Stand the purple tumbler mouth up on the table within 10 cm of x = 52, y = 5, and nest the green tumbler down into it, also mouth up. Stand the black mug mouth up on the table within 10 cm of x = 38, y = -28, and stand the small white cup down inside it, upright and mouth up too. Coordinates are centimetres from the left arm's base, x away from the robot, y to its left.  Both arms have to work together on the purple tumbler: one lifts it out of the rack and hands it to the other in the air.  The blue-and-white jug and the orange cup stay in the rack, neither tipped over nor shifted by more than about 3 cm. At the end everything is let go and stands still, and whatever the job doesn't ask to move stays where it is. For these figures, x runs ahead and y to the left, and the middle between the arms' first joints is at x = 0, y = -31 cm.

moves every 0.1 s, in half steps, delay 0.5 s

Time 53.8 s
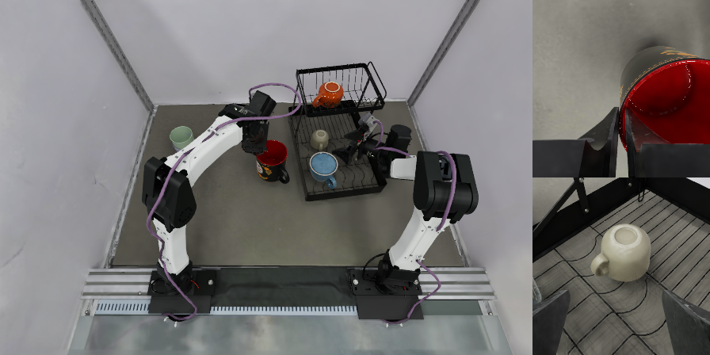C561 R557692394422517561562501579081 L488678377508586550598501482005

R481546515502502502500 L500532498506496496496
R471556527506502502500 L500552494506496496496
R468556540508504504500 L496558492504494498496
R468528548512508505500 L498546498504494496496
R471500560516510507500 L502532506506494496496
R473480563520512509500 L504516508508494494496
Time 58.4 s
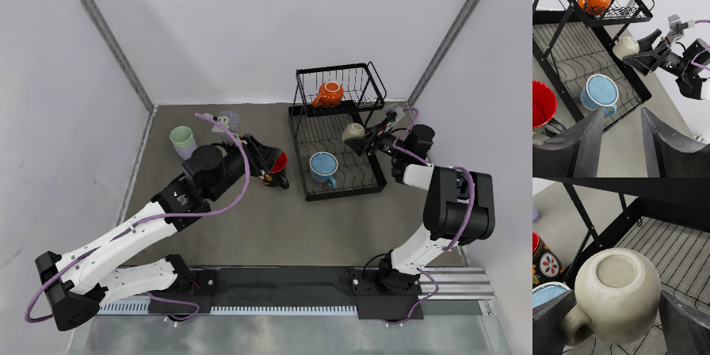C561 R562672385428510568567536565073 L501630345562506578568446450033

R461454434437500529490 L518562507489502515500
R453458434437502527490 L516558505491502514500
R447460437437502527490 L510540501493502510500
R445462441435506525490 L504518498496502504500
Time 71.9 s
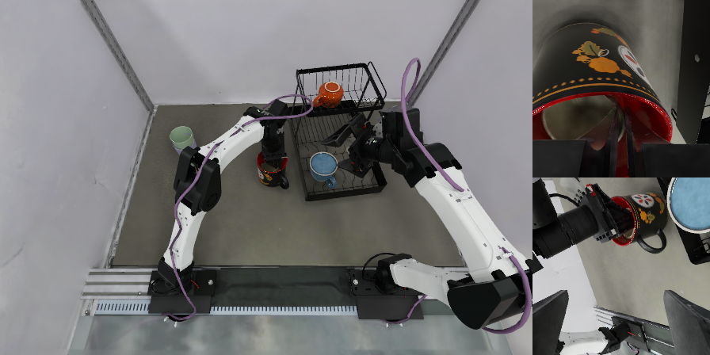C561 R538648355454564562559574467084 L507696374523595522597478494005

L494496500506500502511
L496482502506500502510
L496472504506500502500
L496460502
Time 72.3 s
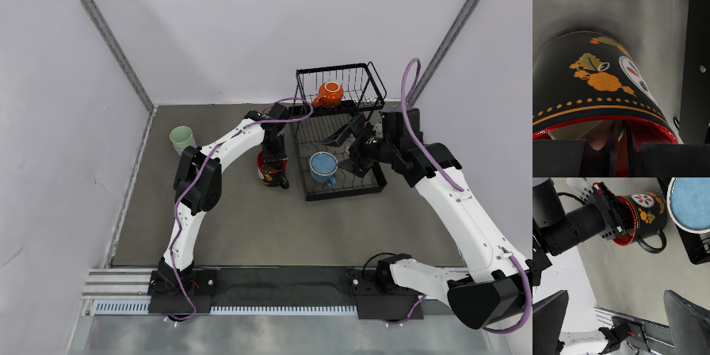C561 R538648355454564562559574467084 L507698374523595523597478494005

L494446500
L494420496500500504506
L490406491498500504506
L479388475500500502514
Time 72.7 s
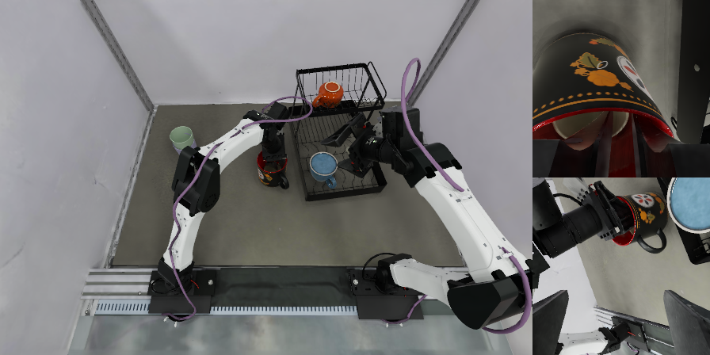C561 R538648355454564562559574467084 L507695375524593526597476494016

L468382464502500500510
L459396448502500500516
L459396446506500496510
L470426457506500498507
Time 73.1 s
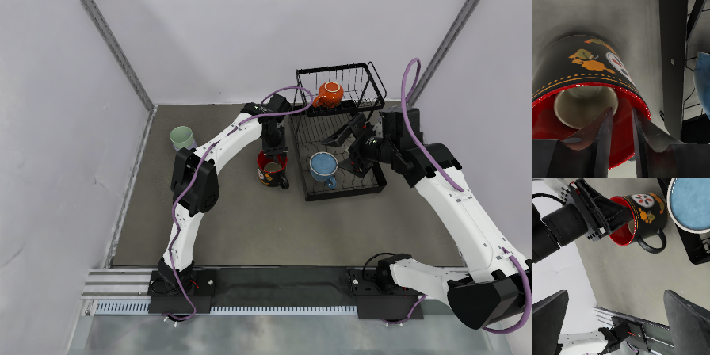C561 R538648355454564562559574467084 L508681378528591531596473492022

L479468471
L487512481492500506500
L491542488487500511500
L494546490487500511500
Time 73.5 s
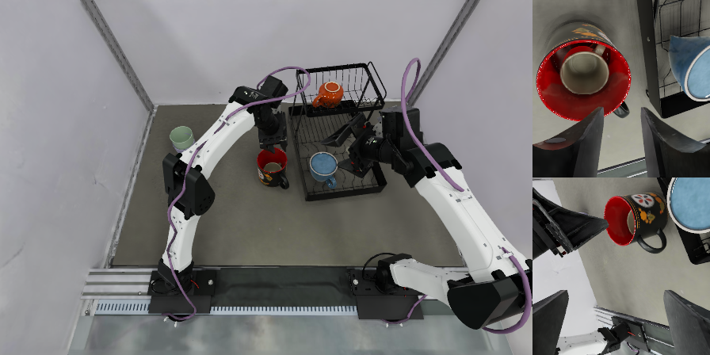C561 R538648355454564562559574467084 L505665374531588535595471491039

L495540490487500511500
L496540492488500509500
L496538494488500509500
L498534498490500506500
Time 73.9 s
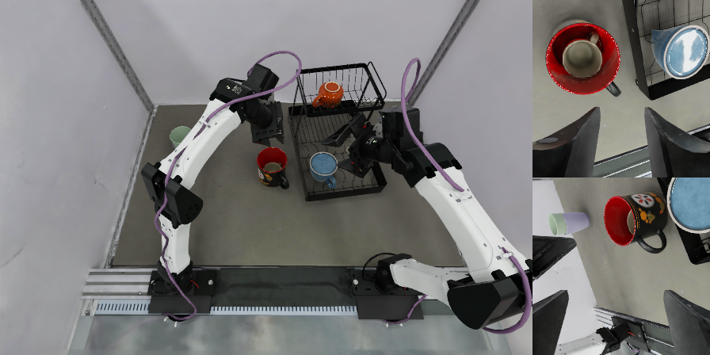C561 R538648355454564562559574467084 L503655371534585540594467490039

L500524500494500504500
L500512500
hold
L500494502
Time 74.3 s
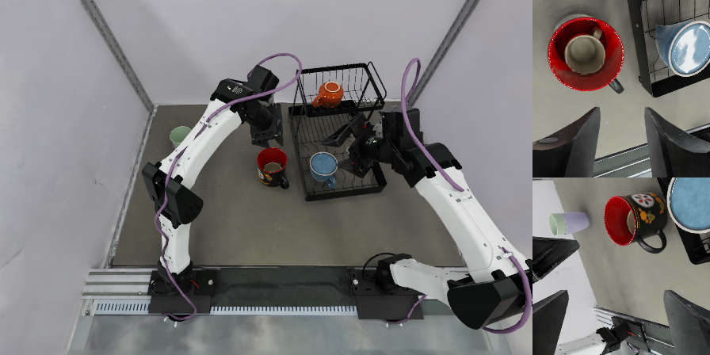C561 R538648355454564562559574467084 L502657370532587538595469490039

L500494502
L500494502
L500494502
L502494502
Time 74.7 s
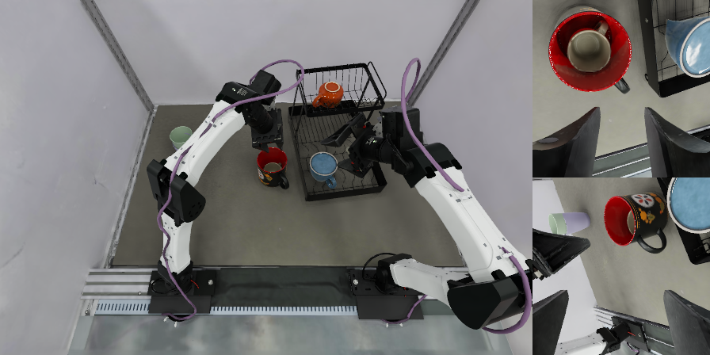C561 R538648355454564562559574467084 L502661370530589535595471491039

L502494502
L502494502
L500494502
L500494502
L500494502
L500494500
L500494500
L500494500
L500494500
L500494500
L500494500
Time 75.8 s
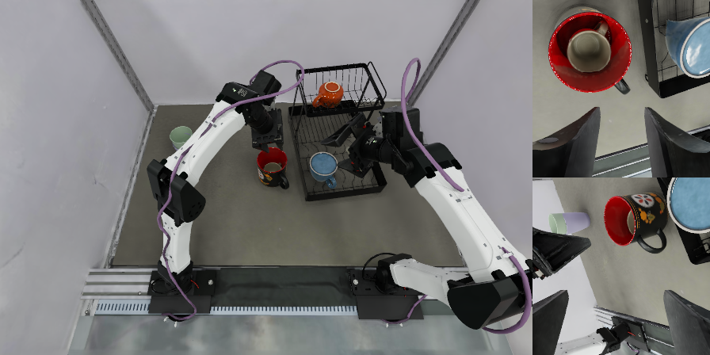C561 R538648355454564562559574467084 L503661370530589535595471491039

L500494500
L500494500
L500494500
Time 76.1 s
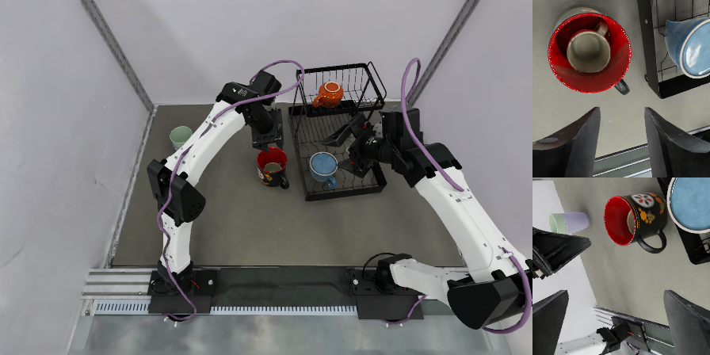C561 R538648355454564562559574467084 L503661370530589535595471491039

done
